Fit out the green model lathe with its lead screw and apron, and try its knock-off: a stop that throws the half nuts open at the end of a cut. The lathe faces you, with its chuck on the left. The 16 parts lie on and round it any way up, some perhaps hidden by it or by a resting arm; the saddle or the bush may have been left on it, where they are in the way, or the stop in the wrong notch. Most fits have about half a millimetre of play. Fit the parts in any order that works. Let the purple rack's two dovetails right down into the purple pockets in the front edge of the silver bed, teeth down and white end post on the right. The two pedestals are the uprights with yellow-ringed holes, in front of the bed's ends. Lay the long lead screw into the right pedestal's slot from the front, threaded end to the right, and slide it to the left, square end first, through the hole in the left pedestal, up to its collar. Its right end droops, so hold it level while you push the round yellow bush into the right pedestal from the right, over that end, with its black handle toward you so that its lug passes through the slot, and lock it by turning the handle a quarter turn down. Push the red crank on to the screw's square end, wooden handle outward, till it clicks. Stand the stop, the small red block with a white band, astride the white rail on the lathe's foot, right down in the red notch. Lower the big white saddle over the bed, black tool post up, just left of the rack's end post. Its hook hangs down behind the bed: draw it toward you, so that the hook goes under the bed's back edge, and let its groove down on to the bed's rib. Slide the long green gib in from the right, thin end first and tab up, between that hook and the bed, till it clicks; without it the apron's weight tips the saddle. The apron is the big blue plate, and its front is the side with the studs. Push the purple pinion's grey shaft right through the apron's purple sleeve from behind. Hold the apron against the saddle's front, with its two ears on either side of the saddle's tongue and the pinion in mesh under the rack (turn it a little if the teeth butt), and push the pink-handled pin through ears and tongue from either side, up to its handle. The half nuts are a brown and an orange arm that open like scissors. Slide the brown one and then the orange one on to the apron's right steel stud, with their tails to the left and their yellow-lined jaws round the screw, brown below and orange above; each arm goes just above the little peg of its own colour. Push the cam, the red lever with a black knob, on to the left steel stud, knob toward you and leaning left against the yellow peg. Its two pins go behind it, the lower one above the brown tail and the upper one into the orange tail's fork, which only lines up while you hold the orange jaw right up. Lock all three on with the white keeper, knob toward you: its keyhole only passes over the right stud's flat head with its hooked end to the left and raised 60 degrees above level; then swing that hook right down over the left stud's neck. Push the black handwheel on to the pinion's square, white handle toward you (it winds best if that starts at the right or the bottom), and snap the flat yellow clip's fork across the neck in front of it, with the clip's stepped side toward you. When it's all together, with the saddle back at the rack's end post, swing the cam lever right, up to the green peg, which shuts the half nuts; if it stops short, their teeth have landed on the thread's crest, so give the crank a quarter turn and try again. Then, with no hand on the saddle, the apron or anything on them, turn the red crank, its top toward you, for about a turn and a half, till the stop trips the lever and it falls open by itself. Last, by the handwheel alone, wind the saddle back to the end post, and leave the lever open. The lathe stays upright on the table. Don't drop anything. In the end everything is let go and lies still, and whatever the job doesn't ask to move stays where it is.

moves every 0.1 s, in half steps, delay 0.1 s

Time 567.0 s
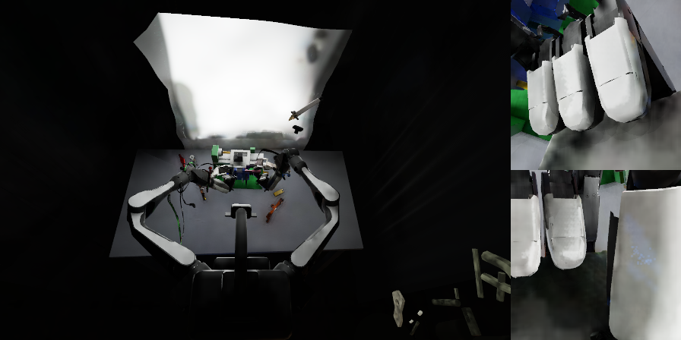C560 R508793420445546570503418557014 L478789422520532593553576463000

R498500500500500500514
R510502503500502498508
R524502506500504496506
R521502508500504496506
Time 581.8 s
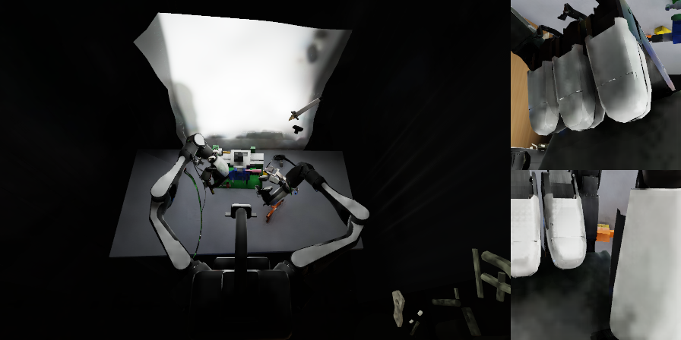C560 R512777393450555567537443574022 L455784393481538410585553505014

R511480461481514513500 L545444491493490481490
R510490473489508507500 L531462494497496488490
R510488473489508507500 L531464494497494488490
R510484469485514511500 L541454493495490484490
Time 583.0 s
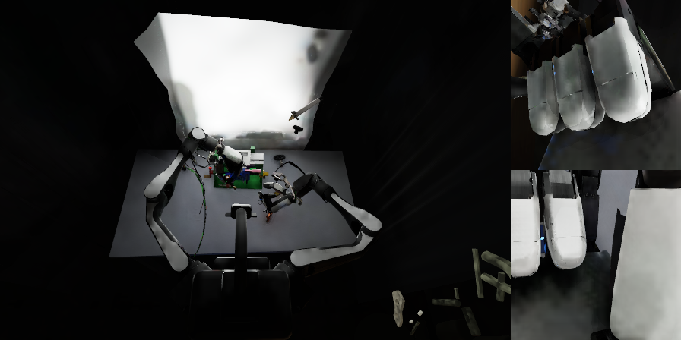C560 R515771383452560564553463576022 L479760388509528404596525516014

L551462490491488481490
L535472493495494486490
L529480494497494488490
L527482494497494490490
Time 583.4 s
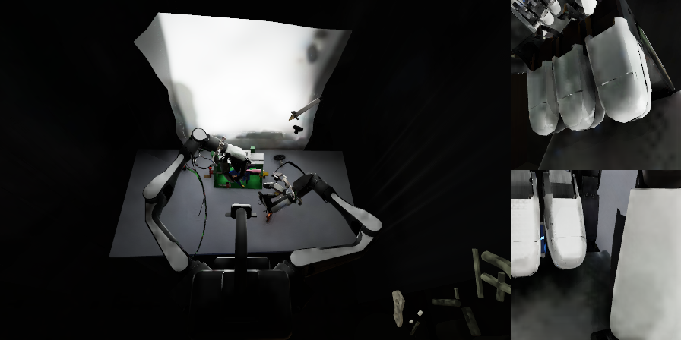C560 R515771383451560563553463576022 L487754387517522404597515521014

L525484494497494490490
L521488494497496492490
L516488495496496494490
L514490497496496496490
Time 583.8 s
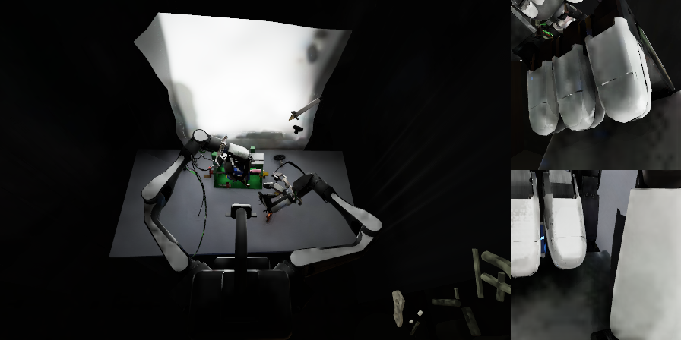C560 R515771383451560563553463576022 L492751386521519404597510524014

L514492497498496494490
L514492497498496494490
L512492497496496496490
L508492497
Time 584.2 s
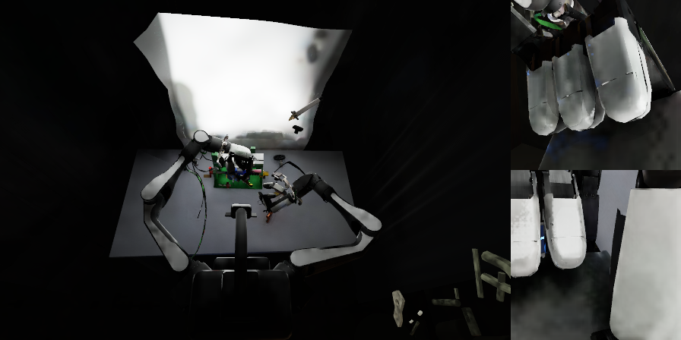C560 R515771383451560563553463576022 L494750385524517405596507526014

L504496498
hold
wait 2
R478484504
R455470507
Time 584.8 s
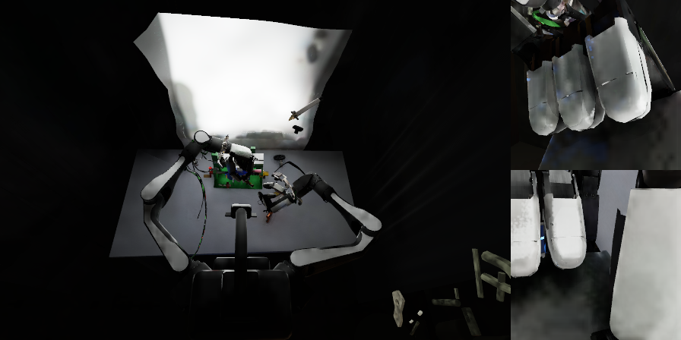C560 R515771383453561564554463576022 L495749385525516405596507526014

R449462506
R458468501502496504500
R470476504
R471476508
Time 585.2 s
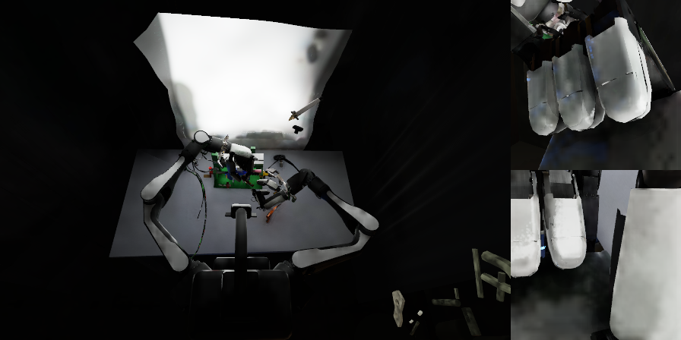C560 R507765385452560564555464576022 L495749385525516405596507526014

R482484505
R490492501
hold
hold
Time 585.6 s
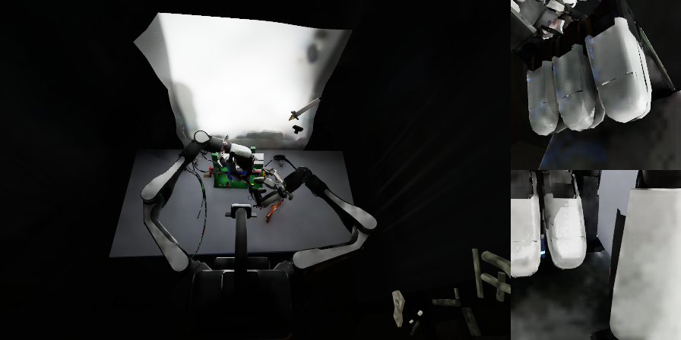C560 R505763385451560563554464576022 L495749385525516405596507526014

hold
R500500500500500500475
R500500500500500500475
R500500500500500500487
R500500502500500500494
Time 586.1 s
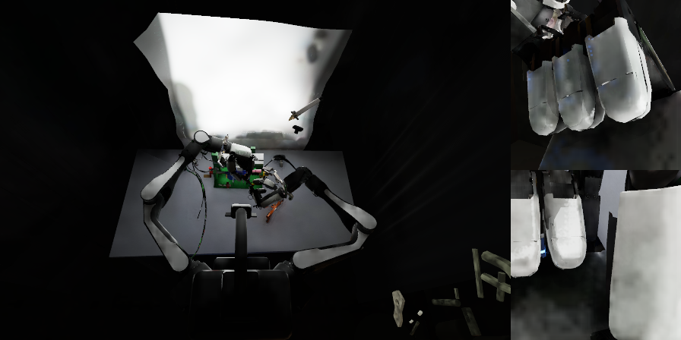C560 R504763385451560563554464576011 L495749385526516405596506527014

R500500500500500500494
R500500500500500500494
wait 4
L500500500500500498522
L500500500500500498522
L500500500500500500515
L502500502500500500510
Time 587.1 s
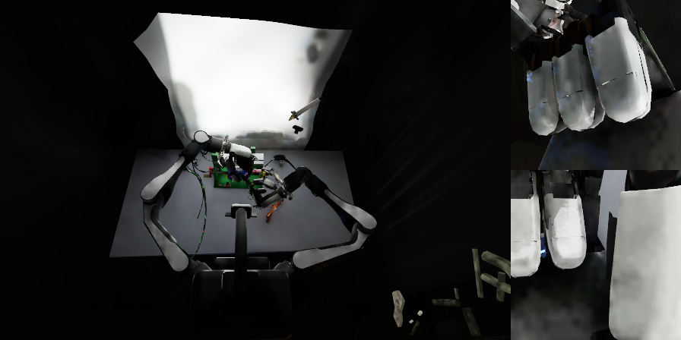C560 R505763385451560563553463576011 L495749385525516405596506526022

L502498502500500498507
L502498500500500498506
L502500500500498500505
hold
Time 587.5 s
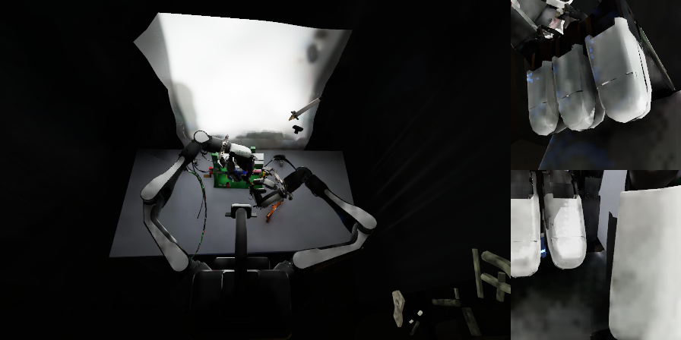C560 R505763385451560563553463576011 L495749385525516405596506526025

hold
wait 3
R512528497498494494494 L497492508
R523554494495490488494 L497484516
R531572494493488483494 L496480522
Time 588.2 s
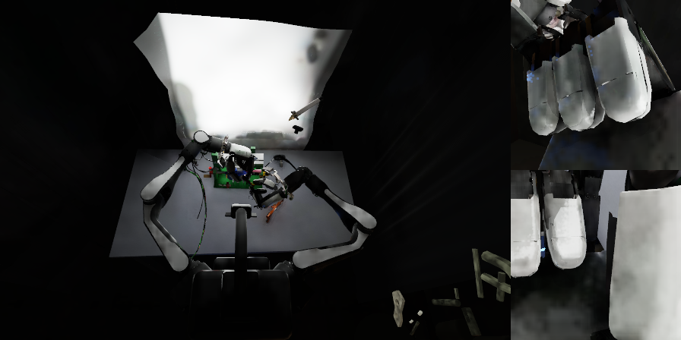C560 R506767384450562561550463578011 L494749386526516405596507527026

R546552482499488488494 L496468526
R557526468505486492494 L495462534
R567512459509486493494 L495460538
R549508470504492494494 L498472526
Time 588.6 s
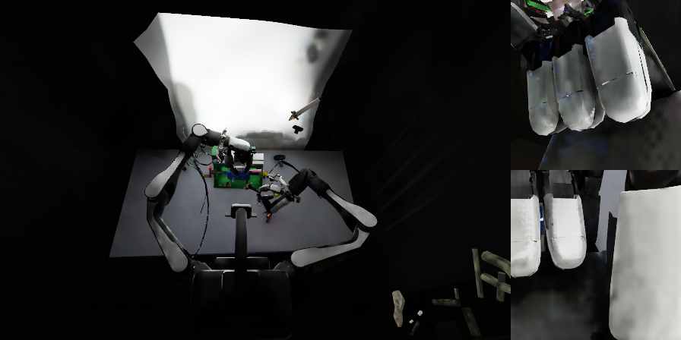C560 R516774380448563558540457581011 L493742392526516405596506527026

R545500465508492497494 L518498505508494501500
R549492458516486497494 L535518491514490503500
R560490451518486497494 L542524481516488503500
R543494469510492497494 L525516484508492501500
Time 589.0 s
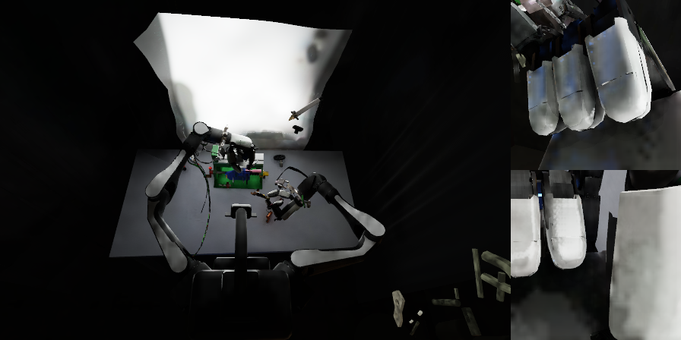C560 R525773372444559559531449580011 L498743392531523408594505534026

R534492477512494499494 L530518474512492497500
R530490472520486502494 L545528467520488496500
R534490471520486500494 L549530458523488494500
R531494482522488498494 L550528450525490492496
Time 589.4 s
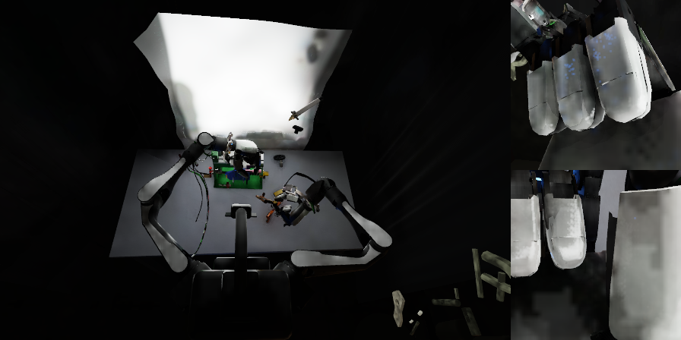C560 R532772367440552560524440576011 L506748388539532414591499541026

R525496492526486500494 L550526446527488490500
R518498495522488502494 L540520453521490492500
R515506511524488500494 L540522449523488492500
R514510523528484498494 L544526447529482490500
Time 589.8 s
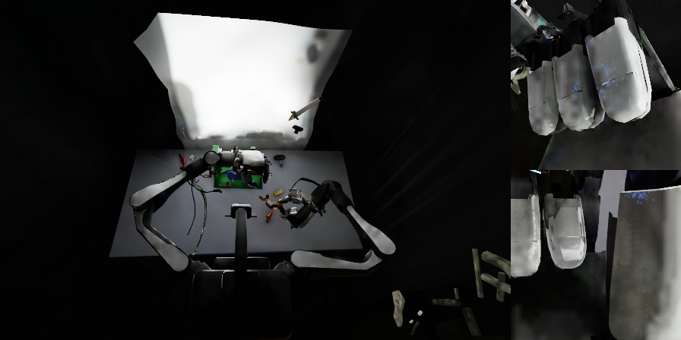C560 R535770365432540561517428567011 L515753380549544425586486548026

R510510521518490497494 L529518458519488491500
R503514534520490500494 L522518456517488493500
R495520544528482500494 L519524461523478492500
R492528552526484498494 L511520461523476492500
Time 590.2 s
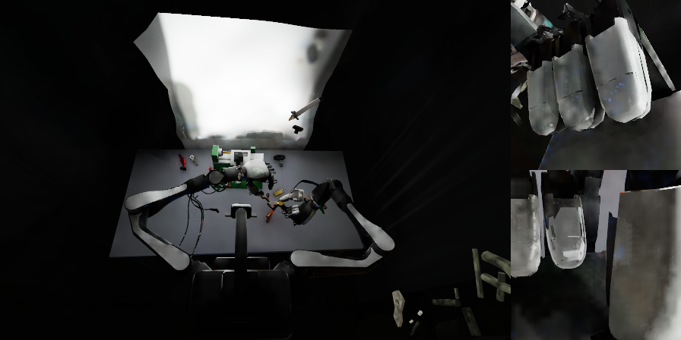C560 R536773371425530559510417555010 L520757374561552441578472556026

R488526545520488498494 L505514460515484493500
R489524537516490497494 L500508472508486495500
R490518529512490499494 L497508484508488497500
R492514521508494499494 L499506488506490498500
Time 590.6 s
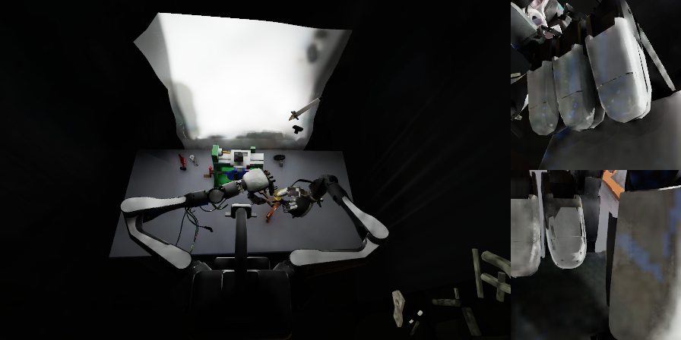C560 R534777378421524556505411545010 L521760369568555452571465561026

R497508514 L497500486506492494500
R500504504 L495494482507492492500
L493496483508490495500
L493496483509490493500
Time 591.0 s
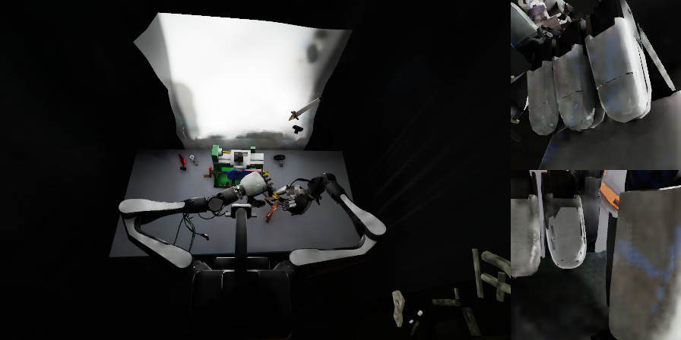C560 R533778380420523556505410544010 L520759366573555459566459563026

L493496483509492493500
L495498486506492494500
L497498492502496496500
L500498496
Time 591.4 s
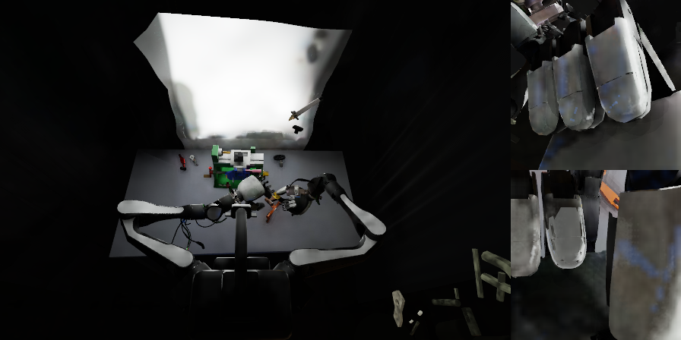C560 R533778380420523556504410543010 L519759364577553465561454564026

hold
hold
hold
L510520505
L517534507500500498500
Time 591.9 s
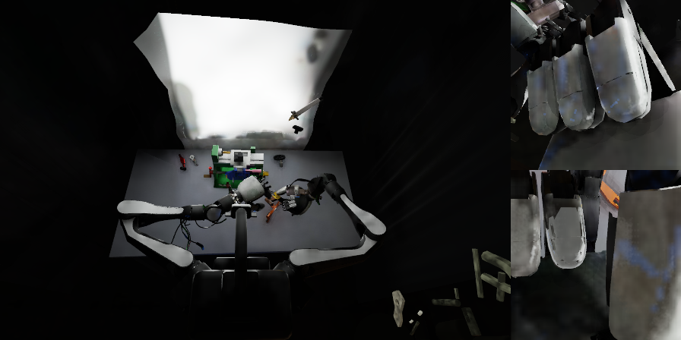C560 R533778380420523556504410543010 L519759364577553466561453564026

L514532505
L514528505
L514526505
L512518503
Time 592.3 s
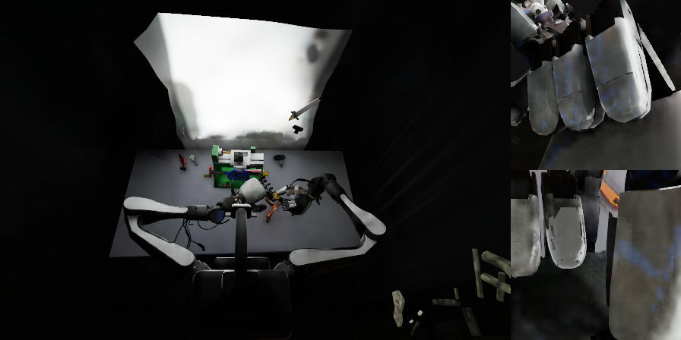C560 R533778380420523556504410543010 L522765365578553465561453564026

L510516501
L512514503
L512516503
L510516501
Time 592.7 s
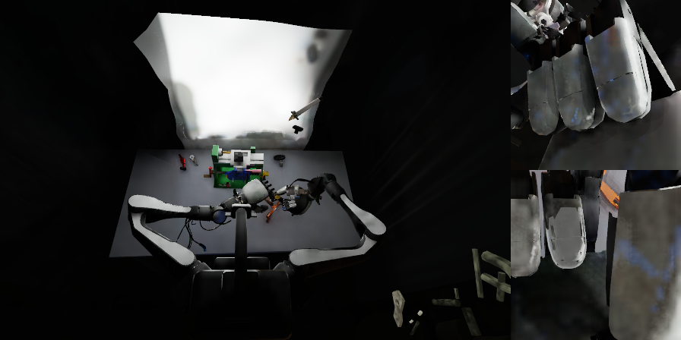C560 R533778380420523556504410543010 L524768365577553465561453564026

L510514503
L510514503
L508512503
L506508500
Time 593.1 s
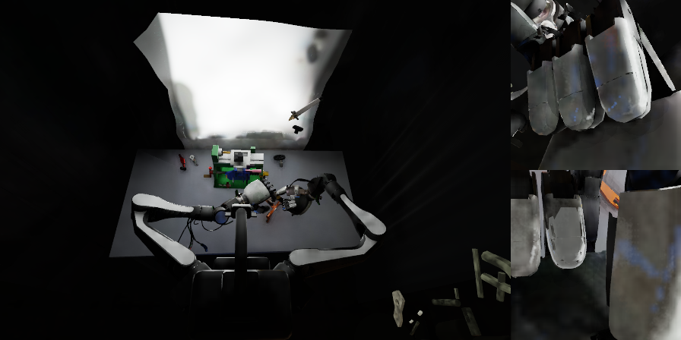C560 R533778380420523556504410543010 L525770366577553465561453564026

hold
hold
hold
hold
L500500502500500498475
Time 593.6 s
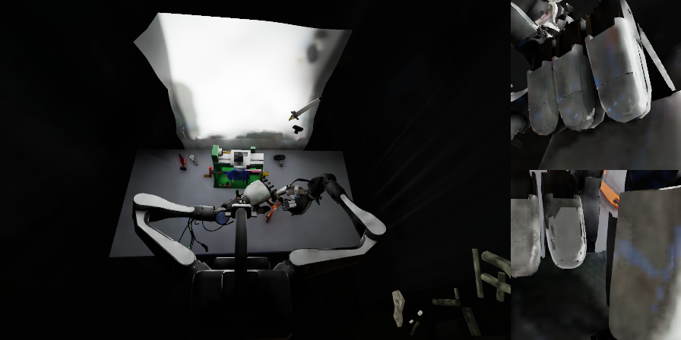C560 R533778380420523556504410543010 L526771366577553465561453564026

L500500500500500498475
L498500502500500500486
L500500500500500500490
L500500500500500500490
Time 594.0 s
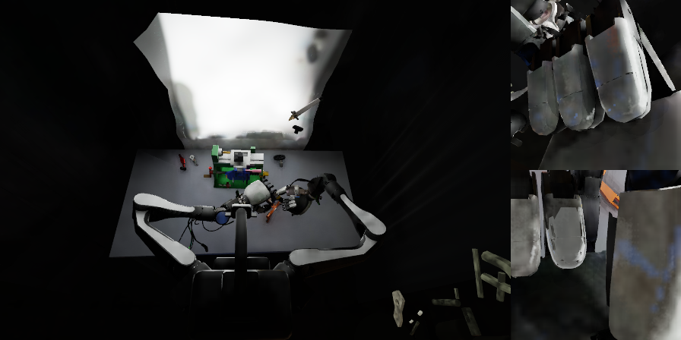C560 R533778380420523556504410543010 L526771366578552465561453564014

L500500500500500500490
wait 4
R500500500500500500521
R500500500500500500521
R500500500500500500515
R500500500500500500510
R500500500500500500507
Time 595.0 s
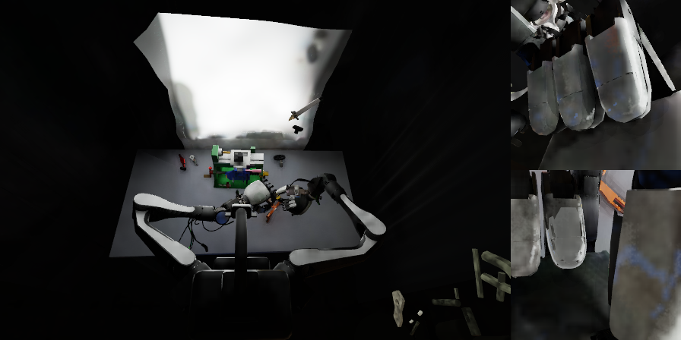C560 R533778380420523556504410543019 L526771366578552465561453564014

R500500500500500500506
R500500500500500500505
R500500500500500500505
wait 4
L480510521498492502490
L463520541496484504490
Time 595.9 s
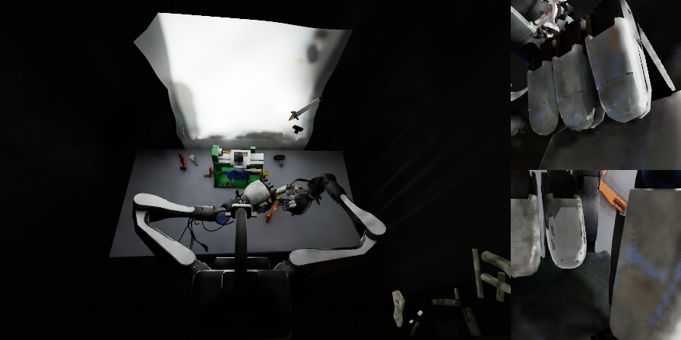C560 R533778380420523556504410543021 L525771366578552465560453564014

R498500500 L449528558496478504490
L462518545498482502490
R504502504 L459518543500482504490
R511506511 L452520544498480504490
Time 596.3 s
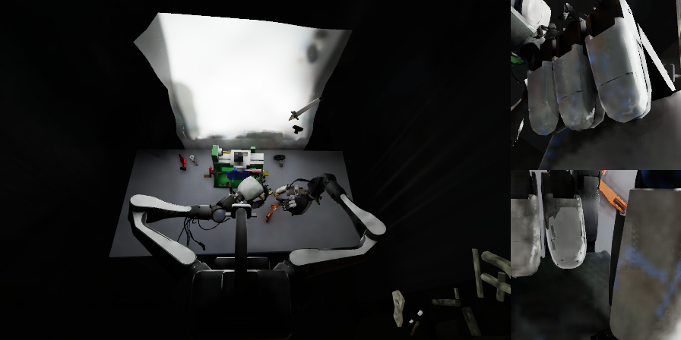C560 R533778380420523556504410543021 L517776375580553473553457573014

R515508515 L446524550498478506490
R511506511 L459518537498484504490
R517510517 L459516535500486504490
R526514526 L449518540500484504490
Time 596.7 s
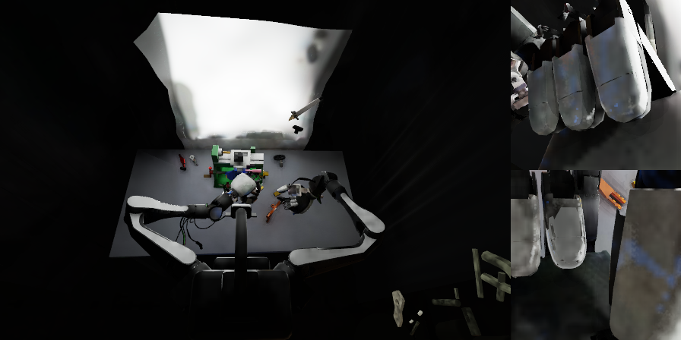C560 R535779382420522555505410543021 L509780382581555481546459579014

R535520537 L440520547500480506490
R526514526 L455514537500484506490
R510498525498506498500 L454518526500486506490
R498482526498506496500 L446526526499486510490
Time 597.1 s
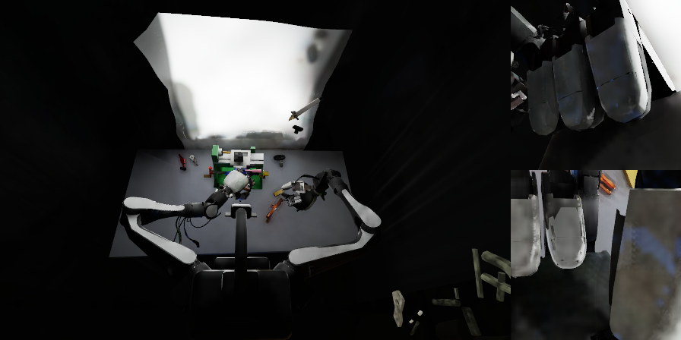C560 R541782387421524557504410543021 L500783389581557489539461584014

R490476527498508496500 L435532531497482512490
R491482517 L454520524499488508490
R477470510498506498510 L457526513497492512490
R463456513496512494510 L450540504495494518490
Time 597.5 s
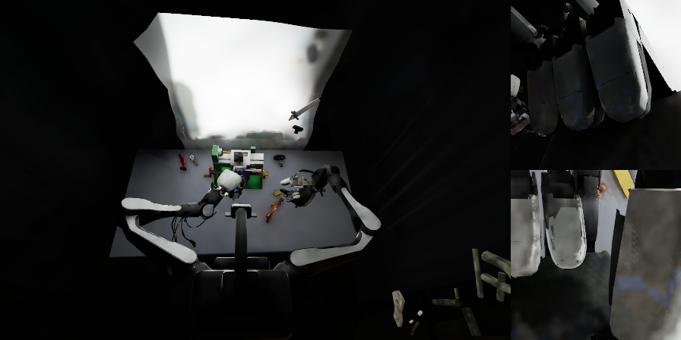C560 R540778392426528561503411545023 L491788393578563495534465587014

R445442512498510498509 L442548503492492519490
R456460501500502500507 L458534503495494514490
R458464505498504496517 L466524503501498516490
R453460516497514492517 L466524503506500521490
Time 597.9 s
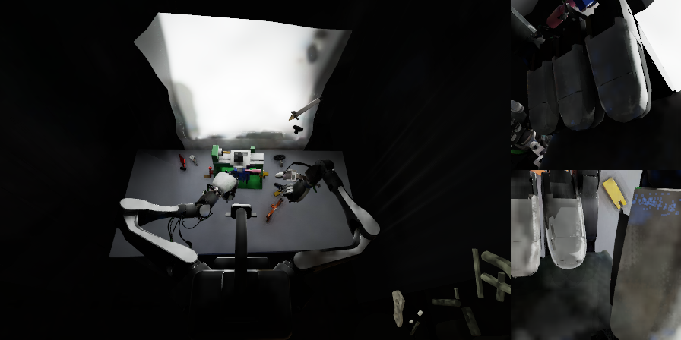C560 R532770394433532567505412547030 L482796393570572495536472589014

R440448517498514494513 L462528499508500523490
R429450514498512494522 L468526501512500521490
R430458517497514492520 L479522506517500519490
R430462521497514490516 L485520507517500517490
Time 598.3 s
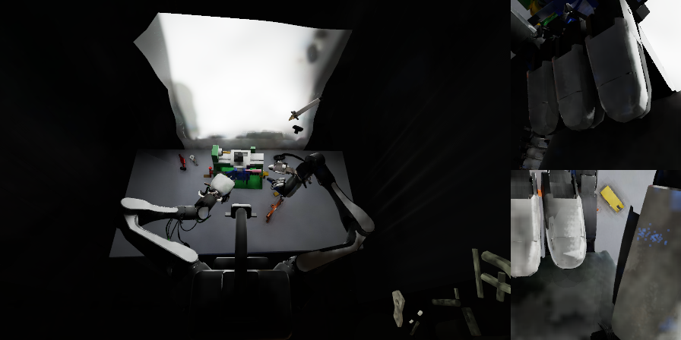C560 R521761400445537575508413549047 L475801393557582502540470587014

R428470522497516490525 L495524508519500514490
R424476526497518490522 L499526510521498514490
R430480525497516490516 L503528510521498512490
R426490524497516490525 L508526507521498510490
